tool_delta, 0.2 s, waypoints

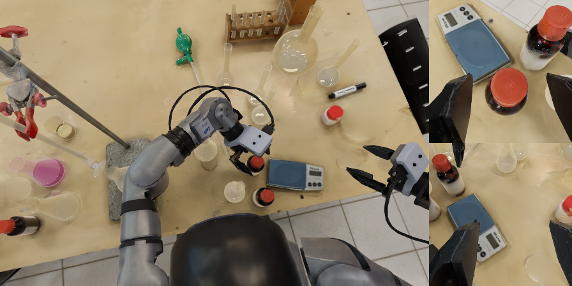R 316 528 113, -62 56 55, 67 1 75, 60. L 107 598 122, 60 62 -51, -63 -3 -78, 65. Camera 691, 0 96 27, 100 0 0

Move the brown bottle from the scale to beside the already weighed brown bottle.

R500499500500500501501 L539480495502501501501
